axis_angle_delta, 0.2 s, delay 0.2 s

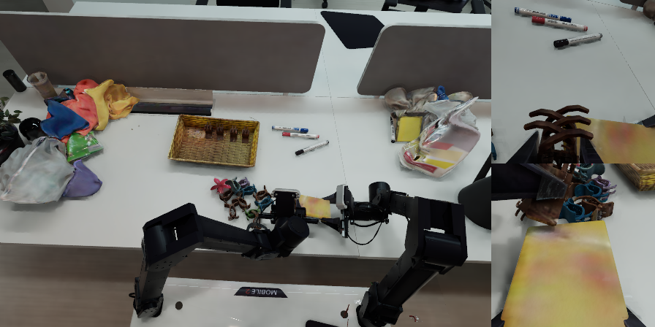R 287 -178 60, 14 93 -34, 99 -16 -2, 60. L 290 -88 101, 90 -25 -35, -17 -95 25, 19. Camera -113 45 896, 56 2 -83, 5 -100 1

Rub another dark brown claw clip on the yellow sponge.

right position: -0.1 -0.3 -0.7; rotation: -0.96 0.27 -0.07 2.0; gripper: 2.1
left position: 0.1 -5.1 -0.1; rotation: 0.39 -0.91 -0.11 27.1; gripper: 1.4
